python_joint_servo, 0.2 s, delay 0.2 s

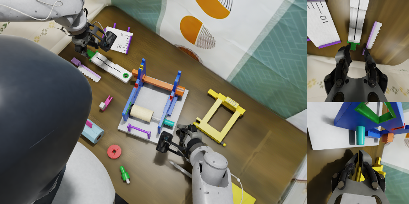R joints -75 -45 54 -96 -124 -32 -9, 410 -135 30, 45 62 -64, 73 16 67, 2. L joints -9 -47 39 -72 26 -43 -31, 454 322 78, -1 -10 -99, -98 -19 3, 37. Camera 113 -203 1105, 28 19 -94, 55 -83 0
right.servo_j([-1.310, -0.791, 0.940, -1.668, -2.165, -0.552, -0.157])
right.gripper.move(0.002)
left.servo_j([-0.165, -0.820, 0.677, -1.259, 0.446, -0.755, -0.537])
left.gripper.move(0.037)

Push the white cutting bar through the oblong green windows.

right.servo_j([-1.310, -0.796, 0.940, -1.669, -2.165, -0.556, -0.144])
right.gripper.move(0.001)
left.servo_j([-0.139, -0.855, 0.689, -1.189, 0.621, -0.813, -0.437])
